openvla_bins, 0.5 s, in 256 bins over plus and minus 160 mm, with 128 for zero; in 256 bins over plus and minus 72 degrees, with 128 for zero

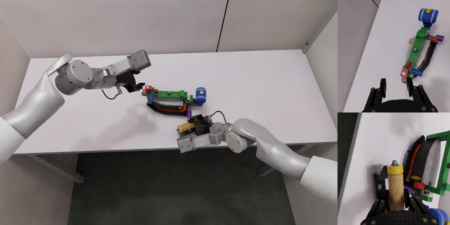R 88 46 876, -48 -10 87, -29 -92 -26, 25. L -101 -116 783, 51 -12 85, 37 93 -8, 39. Camera 867, -1 -47 -88

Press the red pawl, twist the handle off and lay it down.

128 134 138 128 128 128 0 128 128 128 128 128 128 141
